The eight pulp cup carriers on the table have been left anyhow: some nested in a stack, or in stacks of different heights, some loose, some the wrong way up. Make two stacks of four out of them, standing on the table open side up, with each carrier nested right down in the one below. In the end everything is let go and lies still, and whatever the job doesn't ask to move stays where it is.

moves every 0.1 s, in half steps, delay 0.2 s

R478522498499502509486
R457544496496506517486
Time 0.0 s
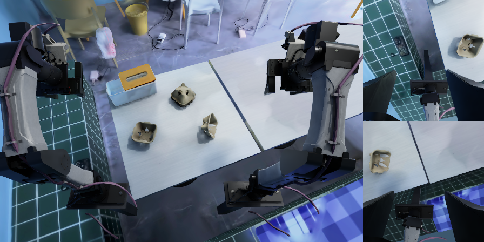C561 R584639355498588548600501503087 L406641351498590543600499505087

R442554491498510525492
R447528490503508521500
R442522487505508522486
R435530490507508526486
R427544489502508530492
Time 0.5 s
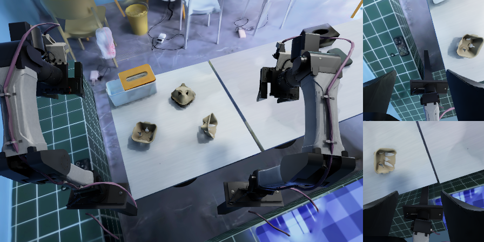C561 R577650355493589544600509497068 L406641351498590543600499505087

R441528488500508526500
R440528490502508527487
R436532492503508528487
R426544486501508532492
R441528488500506526500
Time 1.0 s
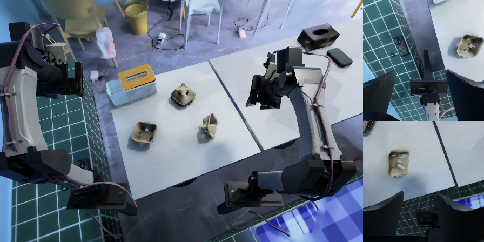C561 R568660354484588544597521492051 L406641351498590543600499505087

R442528487500508526489
R436530492503508528489
R426542486501508532493
R442528487498508525500
R444528488497508527500
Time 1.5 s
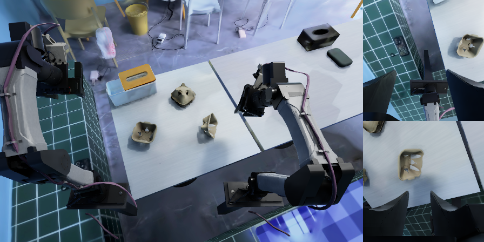C561 R557670353474585545593535487037 L406641351498590543600499505087

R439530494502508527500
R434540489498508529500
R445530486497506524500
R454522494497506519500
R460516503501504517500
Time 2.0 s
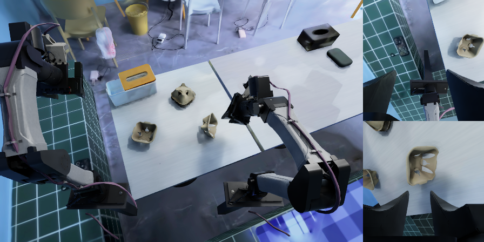C561 R546682352465582545586548481036 L406641351498590543600499505087

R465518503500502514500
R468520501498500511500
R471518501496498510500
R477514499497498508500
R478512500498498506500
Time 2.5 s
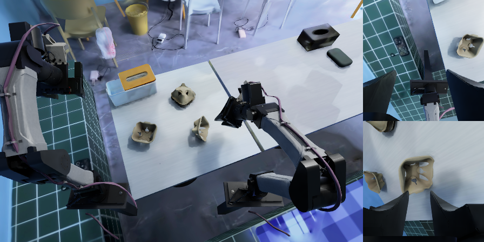C561 R541687354461579547582553479036 L406641351498590543600499505087

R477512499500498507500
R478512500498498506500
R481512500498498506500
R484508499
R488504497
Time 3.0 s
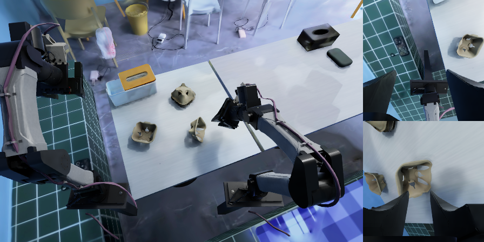C561 R539689354459579547581555478036 L406641351498590543600499505087

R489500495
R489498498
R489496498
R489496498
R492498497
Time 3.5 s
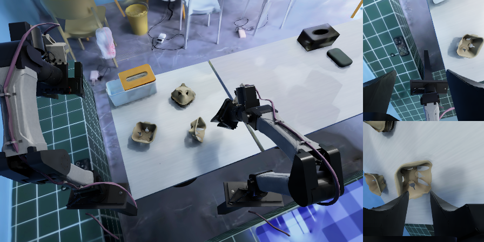C561 R538690354459578547580555477036 L406641351498590543600499505087

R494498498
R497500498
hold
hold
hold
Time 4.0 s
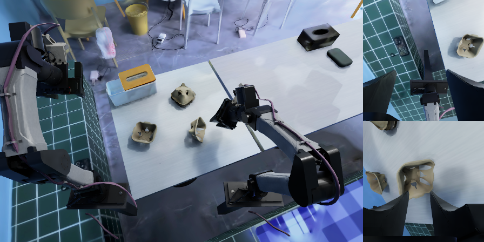C561 R537690354457578546580556479036 L406641351498590543600499505087

hold
R474502495
R449506491
R435510487
R441514488498506496500
R466512497498510496500
R477516509500512496500
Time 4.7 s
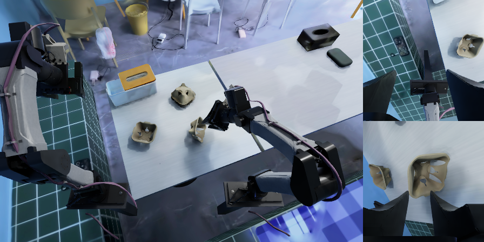C561 R525691351452576544579559484036 L406641351498590543600499505087

R480520516502512497500
R478524512500508496500
R492520509499508494500
R499518513499508494500
R500516519502508494500
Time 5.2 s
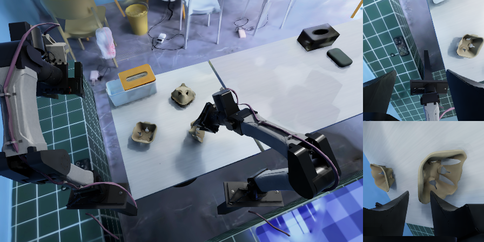C561 R518694351453577543579559482036 L406641351498590543600499505087

R500518519503506495500
R500514519503506495500
R501514517503506495500
R499516516502506494500
R501514517503504495500
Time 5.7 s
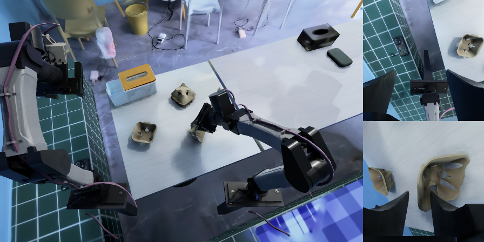C561 R516697353453577544579558481036 L406641351498590543600499505087

R505510515502504497500
R506504513502504497500
R508502510502504497500
R508502510502504497500
R508500510502504497500
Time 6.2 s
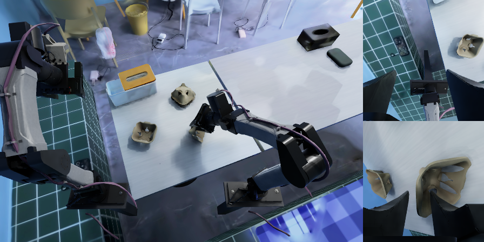C561 R516698353454577544579558481036 L406641351498590543600499505087

R508500510502504497500
R508500510502504497500
R506500509502504497500
R503500507
R501498506
R500498504
R498496503
R499496502
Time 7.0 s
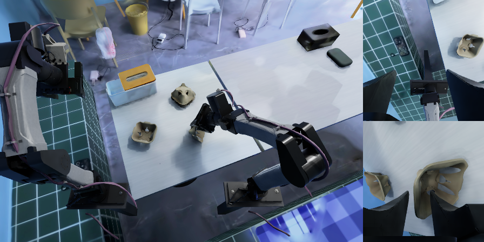C561 R516699354456578545580557480036 L406641351498590543600499505087

R499496502
R498496503
R497496501
R497496501
R499496502
R498496503502500501464
R499496502502500501464
R499496502500500500483
R499496502
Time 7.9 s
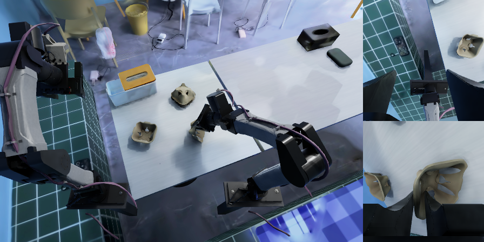C561 R516699354456578545580557480009 L406641351498590543600499505087

hold
hold
R499490502
R495476504
R488450507503496499499
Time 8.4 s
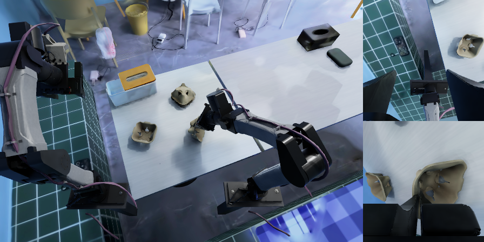C561 R516698354456578545580557480001 L406641351498590543600499505087

R484430506507494497499
R468438501514482490499
R454450494521470482499
R448470488524462477499
R449492487523460472499
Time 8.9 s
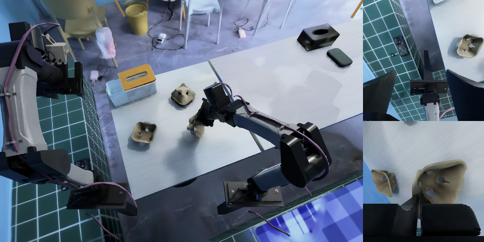C561 R512689355457579543584553487001 L406641351498590543600499505087

R454510487520460468499
R455512485520460468499
R455508488522460469499
R454504490522460469499
R454506490523458467499
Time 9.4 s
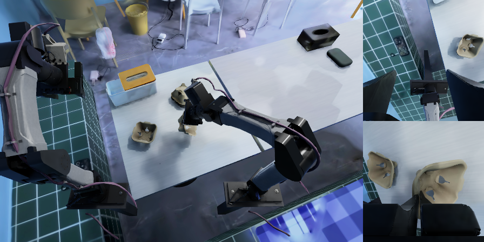C561 R501687351458581542591540513001 L406641351498590543600499505087

R454506490523458467499
R454508490523458467499
R454506490523458467499
R454506490523458467499
R454506490523458467499
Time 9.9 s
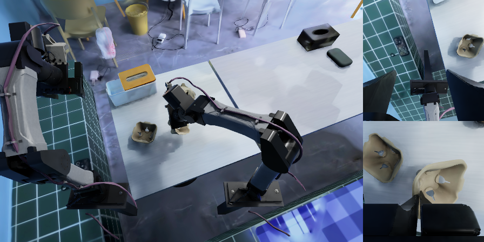C561 R490687348462583541589520541001 L406641351498590543600499505087

R453506491522458469499
R452508490522458469499
R452508490522458469499
R453508489523458467499
R453506489523458467499
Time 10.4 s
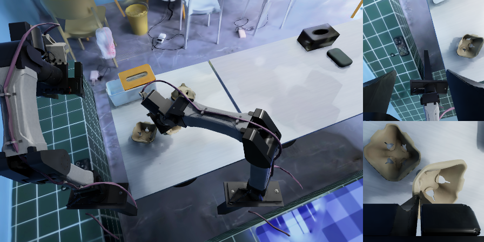C561 R480688345467585541576498565001 L406641351498590543600499505087

R452506490523458467499
R452506490522458469499
R452508490522458469499
R470508495515470476499
R472508496515472476499
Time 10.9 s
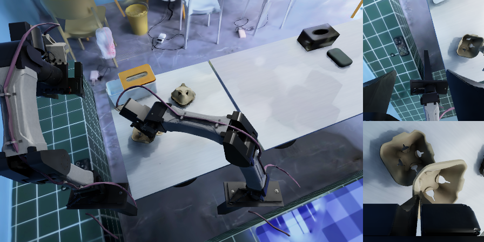C561 R468688342472586543551475582001 L406641351498590543600499505087

R473506497514474478499
R468508494516474479499
R479510492511480483499
R484512495510482485499
R485508498509484487499
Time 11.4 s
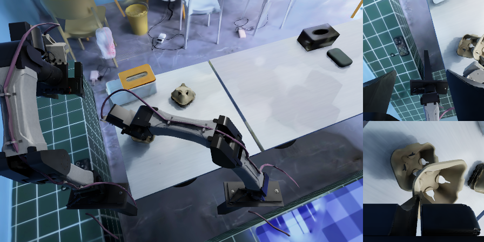C561 R462688341475586545536465587001 L406641351498590543600499505087

R483510496509484487499
R484512492509484487499
R484514492507484485499
R484512492507484485499
R487512494506488490499
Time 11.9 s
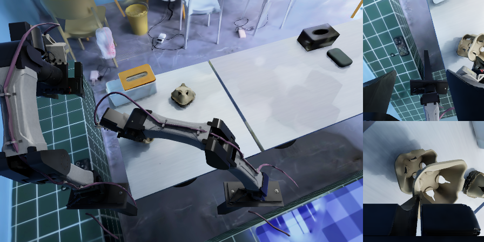C561 R459688341476585547526459588001 L406641351498590543600499505087

R493512496505492492499
R498510496504494493499
R499512497502496494499
R499512497502498494499
R498512496
